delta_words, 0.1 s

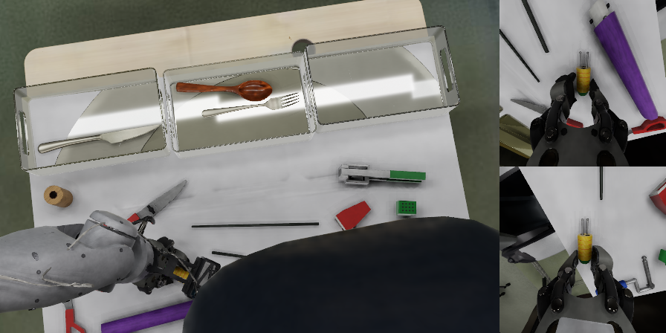R 240 1094 -57, -29 95 7, 23 0 97, 23. L -142 1099 -14, 29 95 -12, -39 0 -92, 23. Camera 1117, 0 99 16, 100 0 0

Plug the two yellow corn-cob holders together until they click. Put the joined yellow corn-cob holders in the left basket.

R left 1 up 29 away 4 tipaway 1 close 23 L right 0 close 23
